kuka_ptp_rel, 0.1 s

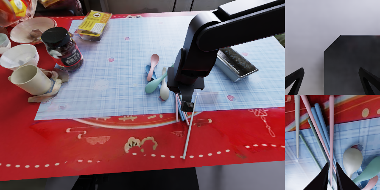R joints -92 23 112 -111 -7 69 17, 454 -98 42, 8 -1 -100, 11 99 0, 13. L joints -25 -8 1 63 7 -5 -18, 219 274 -383, 35 0 -94, 0 -100 0, 99. Torso joints 120. Base. Camera 221 27 422, 50 0 -86, -1 -100 -1

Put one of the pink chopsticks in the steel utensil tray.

R: PTP_REL {A1 0.01, A2 -0.06, A3 0.14, A4 0.35, A5 1.07, A6 -0.19, A7 -0.68}
R: GRIP(14.0)
